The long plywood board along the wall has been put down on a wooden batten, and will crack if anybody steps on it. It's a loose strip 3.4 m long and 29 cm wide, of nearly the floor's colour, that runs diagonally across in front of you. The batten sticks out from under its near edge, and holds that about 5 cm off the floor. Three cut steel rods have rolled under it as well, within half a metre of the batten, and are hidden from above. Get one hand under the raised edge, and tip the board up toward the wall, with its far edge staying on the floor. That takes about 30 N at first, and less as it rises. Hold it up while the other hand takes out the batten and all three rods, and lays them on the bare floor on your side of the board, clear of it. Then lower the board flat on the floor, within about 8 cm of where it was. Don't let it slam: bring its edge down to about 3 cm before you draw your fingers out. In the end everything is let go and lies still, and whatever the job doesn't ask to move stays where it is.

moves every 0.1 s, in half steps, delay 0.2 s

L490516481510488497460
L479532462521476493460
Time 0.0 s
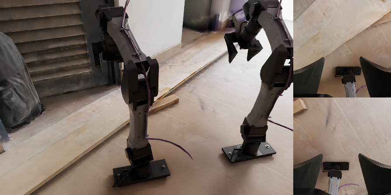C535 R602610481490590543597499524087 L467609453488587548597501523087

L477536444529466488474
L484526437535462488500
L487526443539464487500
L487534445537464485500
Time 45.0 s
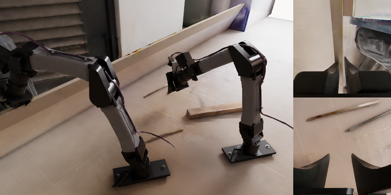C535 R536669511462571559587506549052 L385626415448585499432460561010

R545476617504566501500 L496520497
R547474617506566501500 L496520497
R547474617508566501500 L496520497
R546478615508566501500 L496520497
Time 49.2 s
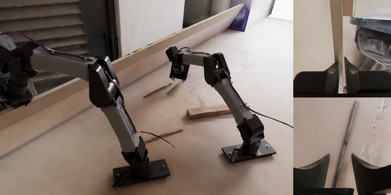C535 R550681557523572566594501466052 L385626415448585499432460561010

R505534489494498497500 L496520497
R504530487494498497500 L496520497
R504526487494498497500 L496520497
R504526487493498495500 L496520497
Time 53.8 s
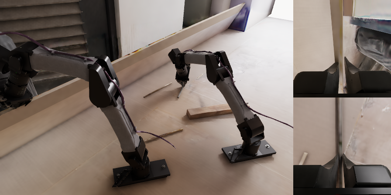C535 R558683548528579554594490466010 L385626415448585499432460561010

R519354524531506510491 L496520497
R516354530533506510491 L496520497
R505356542535506510491 L496520497
R499358542535506510491 L496520497
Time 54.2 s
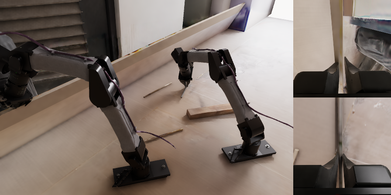C535 R561682545529581551593489466010 L385626415448585499432460561010

R495358543537504510491 L496520497
R495356545537504510491 L496520497
R495360543535504510491 L496520497
R525364523531510508491 L496520497
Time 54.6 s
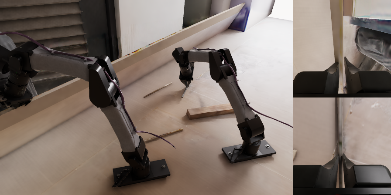C535 R562681546528581552593489465010 L385626415448585499432460561010

R539388509525512505491 L496520497
R565432488514518502491 L496520497
R581486468504522498491 L496520497
R587524455496524497491 L496520497
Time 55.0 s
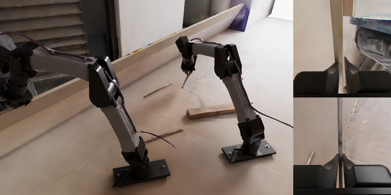C535 R564662550526574562592499462010 L385626415448585499432460561010

R562528464496518497491 L496520497
R560514466500518500491 L496520497
R563502468504518501491 L496522497
R578498458502522502491 L496520497
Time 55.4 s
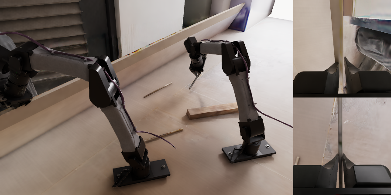C535 R576664545534574558588497453010 L385626415448585499432460561010

R563498470502520500491 L496520497
R565508468502520500491 L496520497
R564520464502518500491 L496520497
R567526458500518500491 L496520497
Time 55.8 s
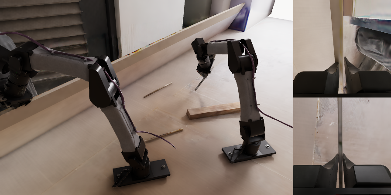C535 R586664541539573556583498445010 L385626415448585499432460561010

R570538461500516500491 L496520497
R560548464500514500491 L496520497
R541544469498508498491 L496520497
R529546472496506499491 L496520497
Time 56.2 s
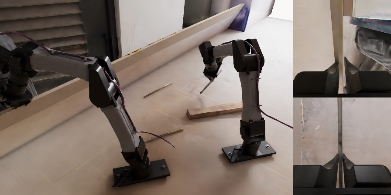C535 R596668536543573554579500438010 L385626415448585499432460561010

R521542477 L496520497
R520540479 L496520497
R517540478 L496520497
R514536480 L496520497
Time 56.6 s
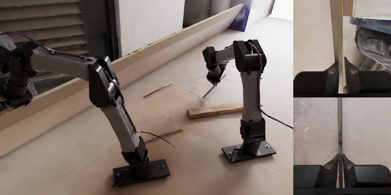C535 R601674534544572553577500436010 L385626415448585499432460561010

R510534483 L496520497
R508532481494498499491 L496520497
R508534481492498499491 L496520497
R508536481492498499491 L496520497
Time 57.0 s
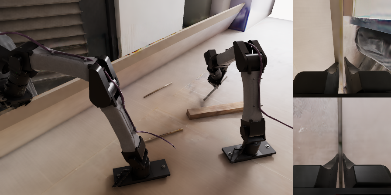C535 R603677534545572553576501435010 L385626415448585499432460561010

R508540483494498499491 L496520497
R508544481492498499491 L496520497
R506542479490498499535 L496520497
R504538479490498499535 L496520497
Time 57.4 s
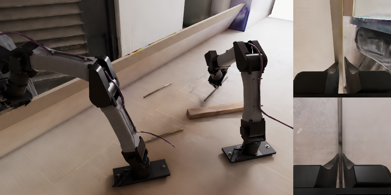C535 R604678534545571554576501435010 L385626415448585499432460561010

R501538478490498499526 L496520497
R503540475488498499500 L496520497
R503540475488498499500 L496520497
R503540473488498499500 L496520497
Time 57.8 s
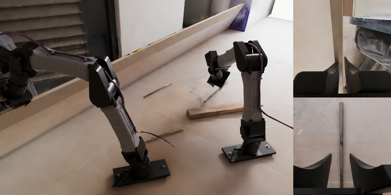C535 R604678534545570555576502435043 L385626415448585499432460561010

R501538478488498499500 L496520497
R500530484490498499500 L496520497
R499522490492498501500 L496520497
R499522490494498501500 L496520497
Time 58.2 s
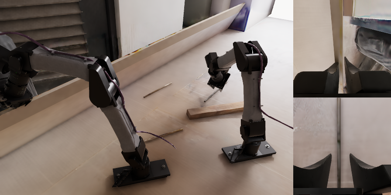C535 R604680532545571553576501435043 L385626415448585499432460561010

R499522492494498501500 L496520497
R497518494 L496520497
R496510499 L496520497
R498504500 L496520497
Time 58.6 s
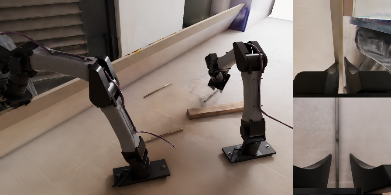C535 R605682531545572552576499435043 L385626415448585499432460561010

L496520497
L496520497
L496520497
L496520497
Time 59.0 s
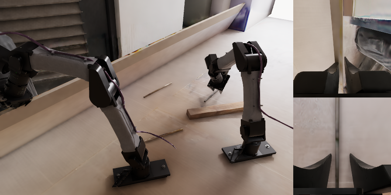C535 R604683531545573552577499436043 L385626415448585499432460561010

L496520497
L496520497
R497456508 L496520497
R496410515 L496520497
R476380531508498499517 L496520497
R457362546518494502517 L496520497
R432384539522492501509 L496520497
R409408531522488499500 L496520497
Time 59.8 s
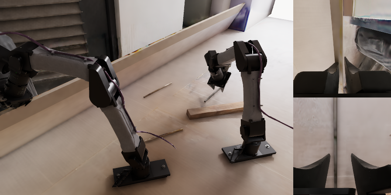C535 R604677530545576546577493436055 L385626415448585499432460561010

R402428524522488499500 L496520497
R406440520520490500500 L496520497
R409450517518494498500 L496520497
R405458518518494498500 L496520497
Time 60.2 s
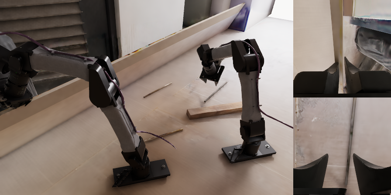C535 R592670533541574553582495443060 L385626415448585499432460561010

R430468517516496498500 L496520497
R431480512512496499500 L496520497
R425480513514496498500 L496520497
R409476515514494498500 L496522497
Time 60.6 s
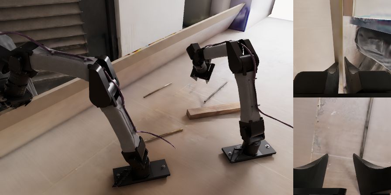C535 R580667534538572558585497448060 L385626415448585499432460561010

R423476511512496499500 L496520497
R425476511514496498500 L496520497
R423476513514496498500 L496520497
R409478511514494498500 L496520497
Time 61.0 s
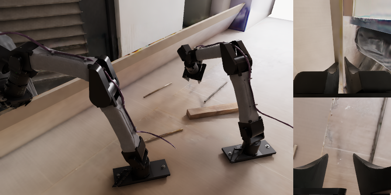C535 R568668535536570562588497453060 L385626415448585499432460561010

R424478507512494499500 L496520497
R424478507514494500500 L496520497
R421476512514496500500 L496520497
R407476511514494498500 L496522497
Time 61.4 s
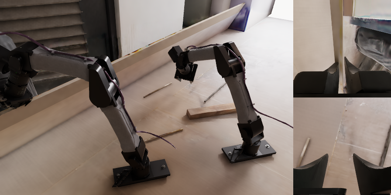C535 R556669536533568566591497458060 L385626415448585499432460561010

R424478505512496499500 L496520497
R424480505512494501500 L496520497
R422478507514494500500 L496520497
R412480509514494500500 L496520497
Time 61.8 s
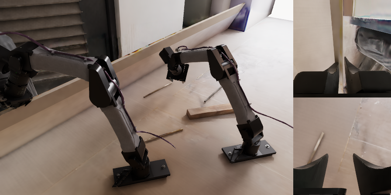C535 R545669536530566569593496463060 L385626415448585499432460561010

R407488501512494499500 L496520497
R416492502512494499500 L496520497
R432492502512498501500 L496520497
R452486504510500501500 L496520497
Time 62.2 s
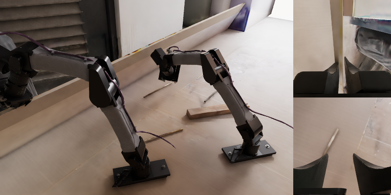C535 R533670538527564572595497468060 L385626415448585499432460561010

R460484503510502501500 L496520497
R460482503510502503500 L496520497
R462486501510500503500 L496520497
R464488498508500503500 L496520497
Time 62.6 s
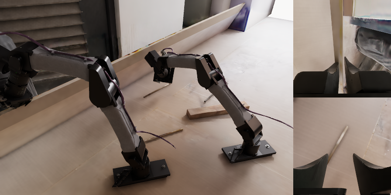C535 R527673538526563573595496470060 L385626415448585499432460561010

R466486498508500503500 L496520497
R466484498508502503500 L496520497
R465486496508502501500 L496520497
R467486496510502503500 L496520497
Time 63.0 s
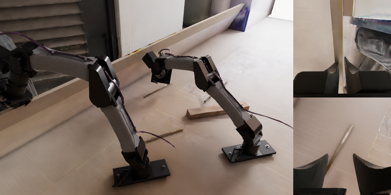C535 R523674539525563574596496471060 L385626415448585499432460561010

R473484495510502503500 L496520497
R479480496508502503500 L496520497
R482478500508502503500 L496520497
R482478500508502503500 L496520497
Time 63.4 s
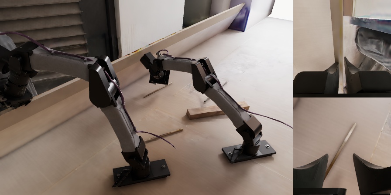C535 R521675538525562574596495471060 L385626415448585499432460561010

R484480498508502503500 L496520497
R487484496506502501500 L496520497
R492488497 L496520497
R496490500 L496520497
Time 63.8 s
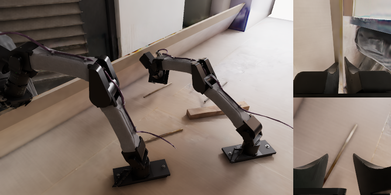C535 R520674539525561575596497471060 L385626415448585499432460561010

L496520497
R502504500 L496520497
R502506500 L496520497
R502504500 L496520497
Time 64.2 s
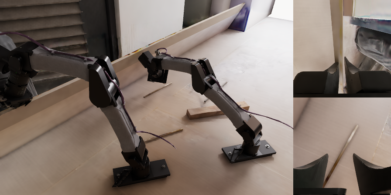C535 R518672539525559576595498470060 L385626415448585499432460561010

L496520497
L496520497
L496520497
R496520502 L496520497
R492538503 L496520497
R492548503 L496520497
R492552501 L496520497
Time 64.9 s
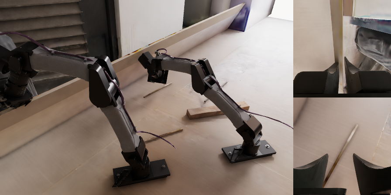C535 R518673539525560576595498470060 L385626415448585499432460561010

R494546501 L496520497
R496542499 L496520497
R494534499 L496520497
R494524499 L496520497
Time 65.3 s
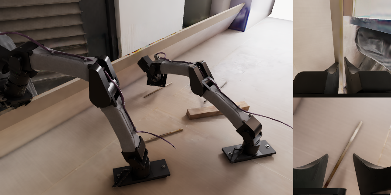C535 R518679539525560576595497470060 L385626415448585499432460561010

R494524501 L496520497
R492526501 L496520497
R492526503 L496520497
R490520503 L496520497
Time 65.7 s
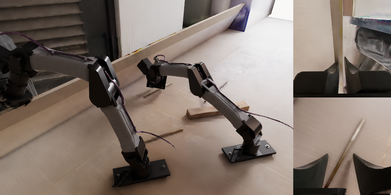C535 R517683540526560576595497470060 L385626415448585499432460561010

R492520501 L496520497
R494520499 L496520497
R496520497 L496520497
R496520497 L496520497
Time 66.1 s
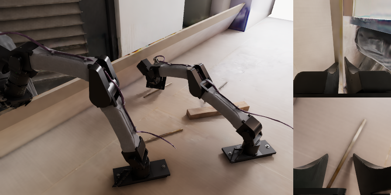C535 R517683541526559576595498470060 L385626415448585499432460561010

R496520497 L496520497
R498520496 L496520497
R497518494 L496520497
R497518494 L496520497
